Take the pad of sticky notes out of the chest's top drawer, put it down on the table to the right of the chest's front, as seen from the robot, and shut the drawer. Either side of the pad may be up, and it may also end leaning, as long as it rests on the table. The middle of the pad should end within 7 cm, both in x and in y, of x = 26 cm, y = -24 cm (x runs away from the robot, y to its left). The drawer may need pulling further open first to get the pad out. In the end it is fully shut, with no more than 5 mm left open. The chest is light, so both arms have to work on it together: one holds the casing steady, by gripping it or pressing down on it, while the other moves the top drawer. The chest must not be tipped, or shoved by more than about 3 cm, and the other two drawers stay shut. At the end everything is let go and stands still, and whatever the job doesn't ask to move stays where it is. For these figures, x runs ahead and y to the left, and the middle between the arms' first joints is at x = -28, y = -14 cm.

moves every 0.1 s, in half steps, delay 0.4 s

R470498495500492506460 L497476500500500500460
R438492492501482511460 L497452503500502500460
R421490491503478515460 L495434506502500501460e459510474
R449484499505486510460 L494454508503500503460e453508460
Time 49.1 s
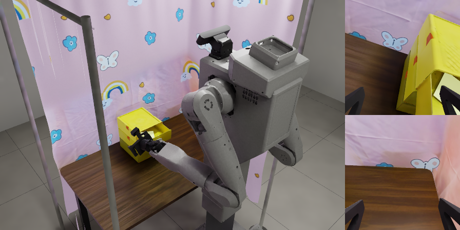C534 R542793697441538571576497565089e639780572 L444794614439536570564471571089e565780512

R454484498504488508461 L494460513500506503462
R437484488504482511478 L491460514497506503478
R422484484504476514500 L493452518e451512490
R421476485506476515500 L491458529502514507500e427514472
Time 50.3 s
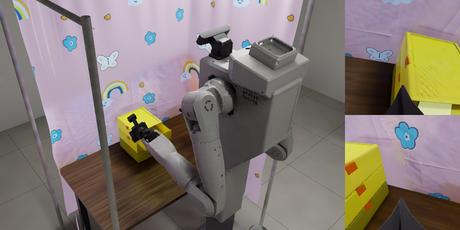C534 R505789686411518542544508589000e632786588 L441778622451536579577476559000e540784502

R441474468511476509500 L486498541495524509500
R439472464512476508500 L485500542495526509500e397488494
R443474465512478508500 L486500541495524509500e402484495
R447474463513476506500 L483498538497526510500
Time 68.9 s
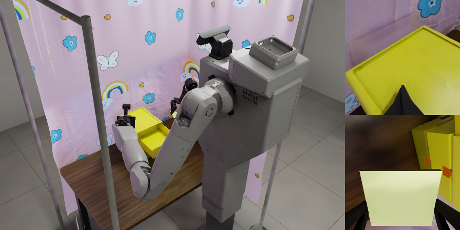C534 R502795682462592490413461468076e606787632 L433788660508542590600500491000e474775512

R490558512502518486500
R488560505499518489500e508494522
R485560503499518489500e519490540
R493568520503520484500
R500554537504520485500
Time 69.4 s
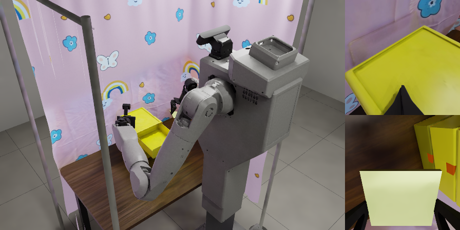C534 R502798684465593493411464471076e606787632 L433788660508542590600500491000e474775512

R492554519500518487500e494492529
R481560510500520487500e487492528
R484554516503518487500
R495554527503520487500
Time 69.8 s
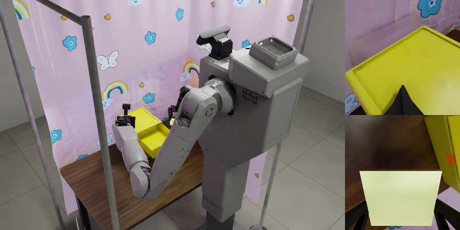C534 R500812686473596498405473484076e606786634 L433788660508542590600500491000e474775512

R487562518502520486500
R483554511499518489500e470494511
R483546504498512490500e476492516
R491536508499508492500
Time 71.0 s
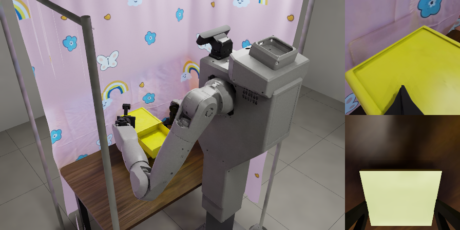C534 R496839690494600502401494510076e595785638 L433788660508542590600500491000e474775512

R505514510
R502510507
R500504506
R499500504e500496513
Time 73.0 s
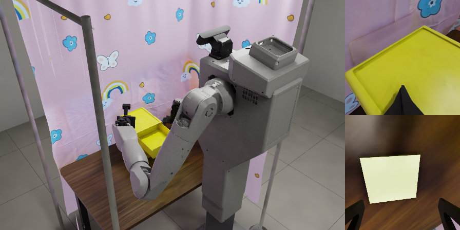C534 R494833690482598508402481508088e602784640 L433788660508542590600500491000e474775512

hold
hold
R510490472491504508460
R521480447480510514460
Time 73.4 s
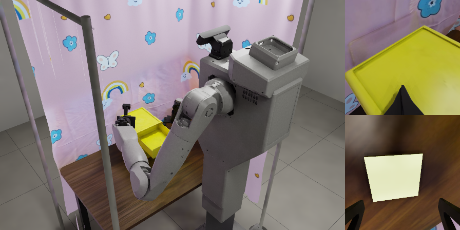C534 R495833690482598509402481509088e604784640 L433788660508542590600500491000e474775512

R527486444481510513460
R533496436481510510460
R532490431477512512462
R528486439480508512478
R526488441481508513500
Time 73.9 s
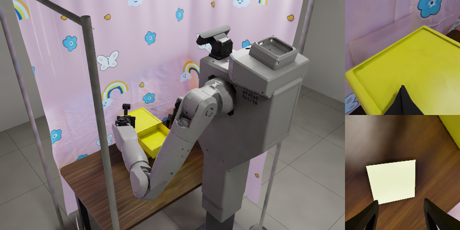C534 R496829686475597502404475514046e607785637 L433788660508542590600500491000e474775512

R528484432478512513500
R526484441481510513500e545502459
R527488434480508512500e549502455
R530484434478510513500
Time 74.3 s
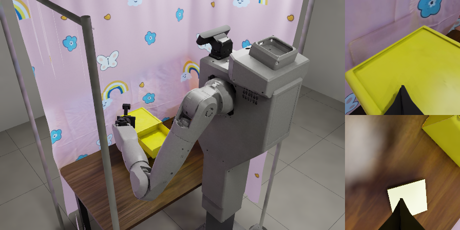C534 R502827674467594491408470525000e615787628 L433788660508542590600500491000e474775512

R527484447483510511500
R528488439480510512500
R527484431477512515500
R523484438480510514500
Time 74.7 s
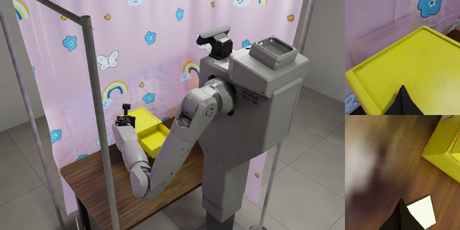C534 R506823663457588481413465536000e623788620 L433788660508542590600500491000e474775512

R529488435480510512500
R526482433477512515500
R520480446481510513500
R517484436478510513500
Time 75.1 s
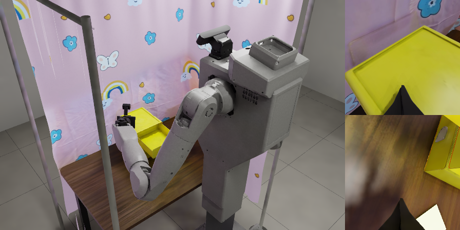C534 R511819652447580473420462547000e631788609 L433788660508542590600500491000e474775512

R513478432473514516500
R509482452481510513500
R504486449478502510500
R494476448473498516500 L500502500
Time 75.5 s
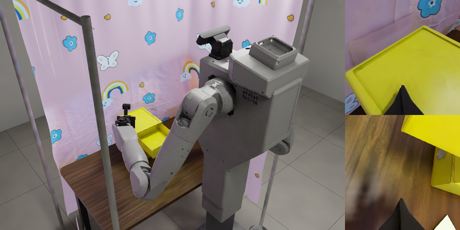C534 R515816641437571467427462558000e637786596 L433788660508542590600500491000e474775512

R484468447468496520500 L500504500
R480472444466496518500 L500506500
R476474445466496518500 L500506500
R471472447468496520500 L500506500
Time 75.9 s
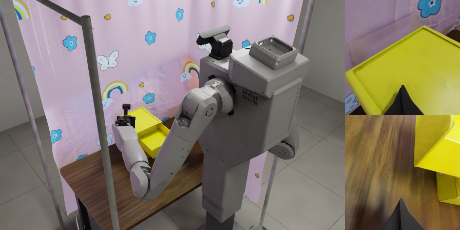C534 R516811631429558460434465567000e640783585 L433788660508542590600500491000e474775512

R466476463470500517500 L498506499
R463478476474504515500 L498506499
R456486512481514510500 L498506499
R450492541488520505500 L500506500
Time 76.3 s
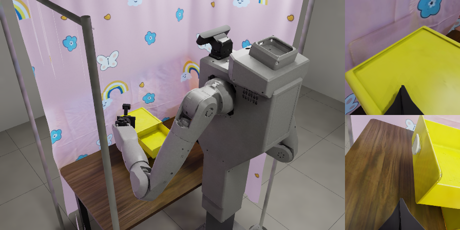C534 R511804621423536447437472573000e636783580 L433788660508542590600500491000e474775512

R461494537493516502500 L500504500
R462492541493516502500 L500504500
R453494549492520504500e476510522 L500504500
R461492540493516505500e488510529 L498504499
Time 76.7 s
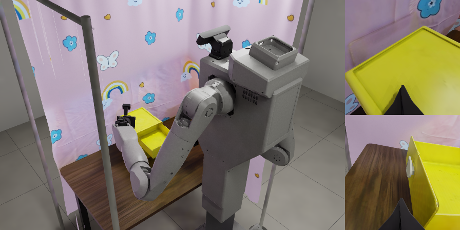C534 R504802619418521447443480580000e630784576 L433788660509542591600500490000e474775512

R464494543495514503500 L500504500
R457496550492520501500
R462494539493518502500 L498504499
R460492542495516503500e482508524
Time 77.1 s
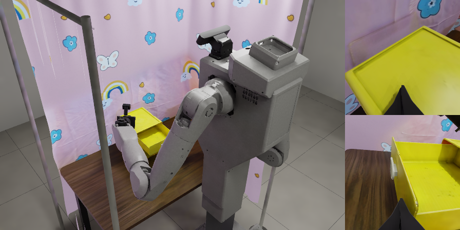C534 R496801627411516457454484588000e623785576 L433788660509542591600500490000e474775512

R456494549492520504500e483510533
R468496544494514500500
R464494543494516500500
R458494546493520502500
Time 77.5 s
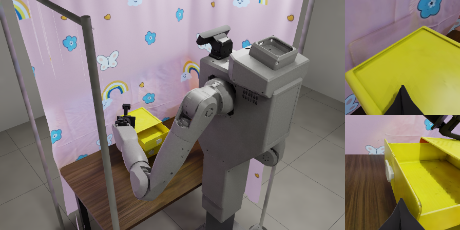C534 R489800635407514466465488593000e618787579 L433788660509542591600500490000e474775512

R462494541493518502500e485506527
R471496531496506502500e501508548
R481500529
R491500526
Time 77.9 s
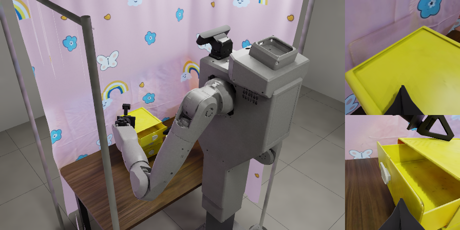C534 R482800643404511476475492597000e615788583 L433788660509542591600500490000e474775512

R490500521
R491500516e508504531 L501504498
R494500513e514504530
R500500513 L501504498
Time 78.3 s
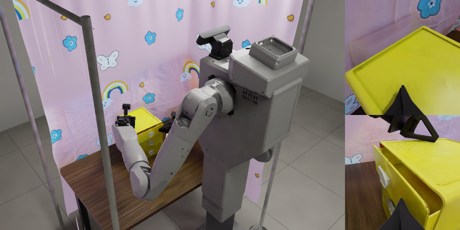C534 R476799649403510480479494598000e612789589 L433788660509542591600500490000e474775512

R502500507 L501504498
R502500504 L501504498
R507500498 L501498498
R511500493e523498504 L501494498
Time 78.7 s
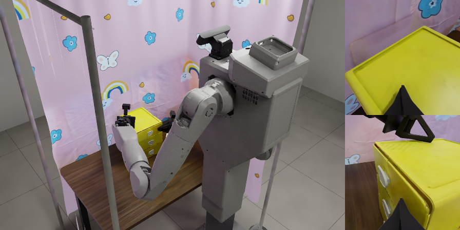C534 R475799650403510480479494598000e612790593 L433788660508542591600501491000e474775512

R511502491e526498504 L501490498
R515502489 L501488498
R513502482 L501484498
R511502481 L502482501
R507502485 L503482503
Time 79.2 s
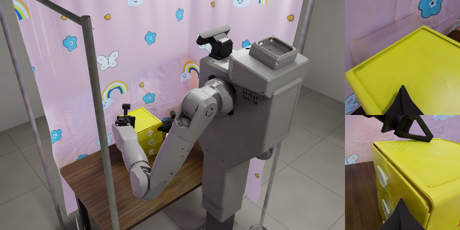C534 R475799650402510482481494598000e614790593 L433788660508542590600500491000e474775512

R504500493 L502482501
R502500494 L502482501
R502498494 L502482504
R502498494 L502482504
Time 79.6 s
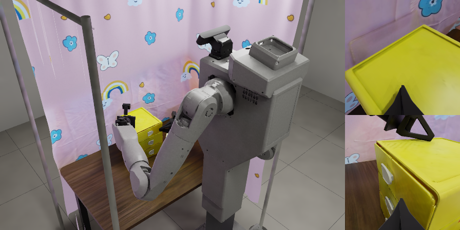C534 R477800649402510482481494598000e616789593 L433788660508543590600500491000e473775512

R502500494 L500482503
R501502496 L500484503
R501502496 L499486502
L497490503
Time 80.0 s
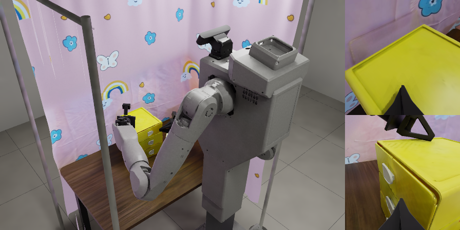C534 R477799649402510482481494598000e617789592 L433788660508544590600500491000e473775512

L499492502
L497494503
L499496502
L497496500
hold
R524492497500500500540 L502478494500500500540
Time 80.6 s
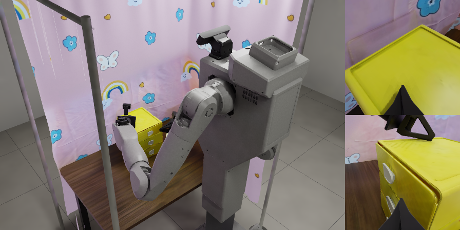C534 R478800649402510482481494598000e617789592 L434787659509544590600499491000e473775512

R549486492500500500540 L506458490500500500540
R559488489500500500540 L506450487500500500540
R555498494500502497540 L506462487500500500540
R542496496501502498540 L506476487500500500540
R524494497500500500532 L505490491498500499533
R520494498500500500515 L502492494498500499516
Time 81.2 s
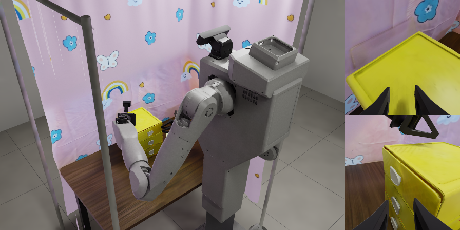C534 R483796647402509481480493598036e621789591 L435781659509543590600499490036e473774511

R518494500500500500505 L502488494500500500506
R519492503 L502484494
R518498500 L501488493
R517498499 L502492494
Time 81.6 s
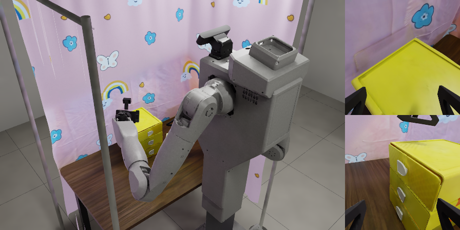C534 R490796645402510481481494598086e628787588 L435776657509543590600499490086e472773509

R516496500 L501492496
R517498501 L502492494
R514498502 L501494496
R509500502 L500498497
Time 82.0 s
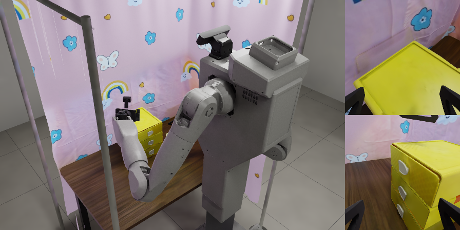C534 R493795645402510481480493598088e631786587 L436773656509542590599500490089e472773508

hold
hold
hold
hold
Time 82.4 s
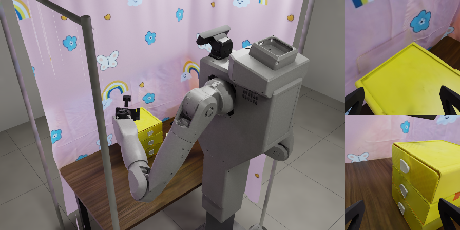C534 R496795645402510481480493598088e633786587 L436771655509542590599500490089e471773508

hold
hold
hold
hold
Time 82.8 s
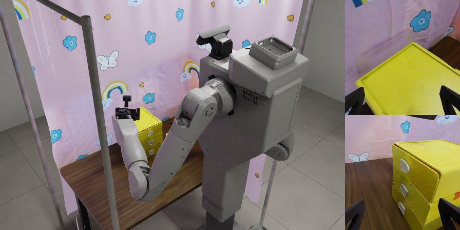C534 R496795645402510481480494598088e633785586 L436772655509542590599500490089e471773508

hold
hold
hold
hold
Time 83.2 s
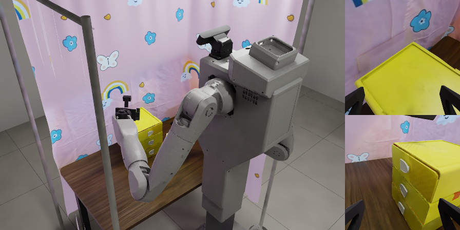C534 R496795645402510481481493598088e633785586 L436772655509542590600500490089e471773508

hold
hold
hold
hold
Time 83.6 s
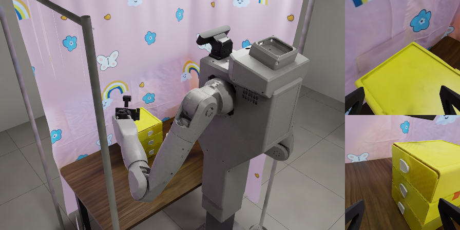C534 R496794645402510481481493598088e633785586 L436772655509542590600499490089e471773508

done
